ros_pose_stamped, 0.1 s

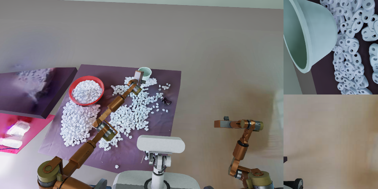R 427 -465 163, 29 -1 -96, -1 -100 0, 84. L 799 103 91, 59 -23 -77, -75 19 -63, 84. Camera 6 54 1358, 46 3 -89, 6 -100 0
right_pose: {position: {x: 0.4272, y: -0.4653, z: 0.1629}, orientation: {x: 0.989, y: -0.006, z: 0.146, w: 0.002}}
right_gripper: {position: 0.0837}
left_pose: {position: {x: 0.7991, y: 0.1032, z: 0.0907}, orientation: {x: -0.567, y: 0.751, z: -0.286, w: 0.179}}
left_gripper: {position: 0.0838}

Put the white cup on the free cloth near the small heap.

right_pose: {position: {x: 0.4272, y: -0.4653, z: 0.1628}, orientation: {x: 0.989, y: -0.006, z: 0.145, w: 0.002}}
left_pose: {position: {x: 0.8023, y: 0.1014, z: 0.0928}, orientation: {x: -0.561, y: 0.754, z: -0.289, w: 0.183}}
